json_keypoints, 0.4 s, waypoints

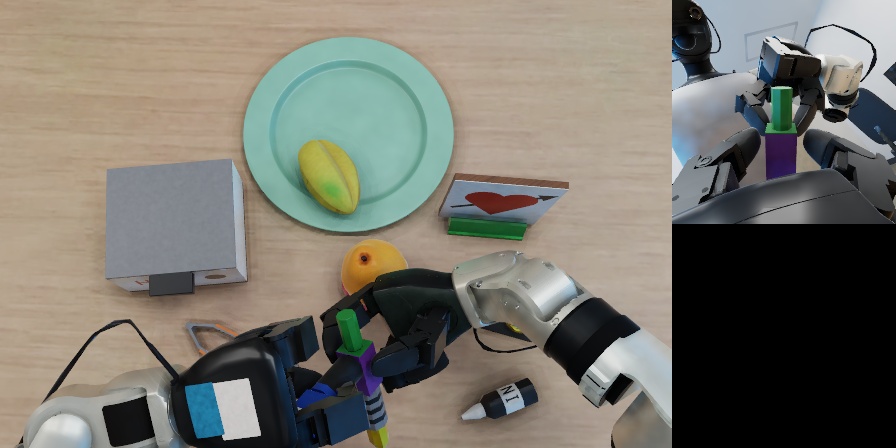R 184 4 165, -60 57 56, 26 80 -54, 36, tips -8 58 135, -10 102 129, -46 39 61. L 162 23 188, 25 -59 -77, -22 -81 55, 23, tips 2 69 124, 3 100 130, 44 45 57. Camera 145 10 728, 27 1 -96, -1 -100 -2
{"right": {"points": [256.3, -64.7, 97.7, 176.8, -18.5, 179.7, 191.2, 26.3, 149.3], "thumb": [-8.3, 57.8, 134.7], "index": [-9.8, 102.3, 128.8], "middle": [-46.3, 39.3, 60.8]}, "left": {"points": [131.7, 93.5, 280.0, 157.2, 5.4, 199.6, 166.6, 40.0, 176.1], "thumb": [2.3, 69.2, 123.9], "index": [2.8, 99.6, 129.6], "middle": [44.0, 45.3, 57.2]}}

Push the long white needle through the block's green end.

{"right": {"points": [294.2, -83.2, 147.0, 189.5, -35.6, 193.3, 218.1, 12.9, 165.7], "thumb": [-8.1, 59.0, 134.5], "index": [-9.8, 102.2, 128.8]}, "left": {"points": [121.3, 113.5, 289.9, 149.9, 34.3, 203.7, 154.6, 51.4, 192.1], "index": [2.8, 99.7, 129.6]}}
